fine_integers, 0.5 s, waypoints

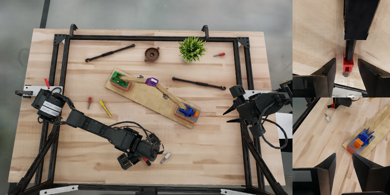R -73 -294 194, -25 61 -75, 92 39 0, 26. L -235 22 17, -35 -26 -90, 59 -81 0, 34. Camera -170 12 913, 23 1 -97, 2 -100 0
-7269,-29436,19427,-13789,-20713,-5248,2618,-23454,2186,1655,27907,9045,-6395,3431

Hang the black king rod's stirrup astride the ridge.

-7264,-29449,19415,-13789,-20715,-5247,2607,-23495,2067,1880,27948,9061,-6368,0
